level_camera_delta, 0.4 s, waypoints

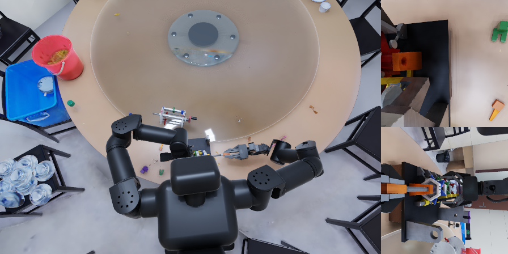R 194 1146 228, -96 26 -9, -10 0 100, 14. L -33 1158 206, 13 99 5, -10 -4 99, 83. Camera 1258, -2 94 33, 100 2 0

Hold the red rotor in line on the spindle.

R495500499500500500486 L499503500500500500460
